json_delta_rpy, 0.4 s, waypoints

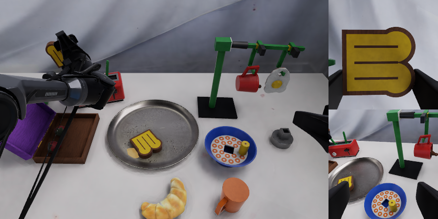R 268 -253 242, 82 47 -33, 41 -88 -24, 75. L 582 258 195, 84 53 -3, -9 19 98, 73. Camera 17 -5 497, 73 0 -68, -1 -100 -1

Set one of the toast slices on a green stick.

{"right": {"position": {"x": 0.0, "y": -0.1, "z": -0.1}, "rotation": {"roll": 0.2, "pitch": -0.1, "yaw": 0.4}}, "left": {"position": {"x": 4.5, "y": -4.3, "z": -7.8}, "rotation": {"roll": 0.0, "pitch": 1.7, "yaw": 0.4}, "grip": 0.32}}
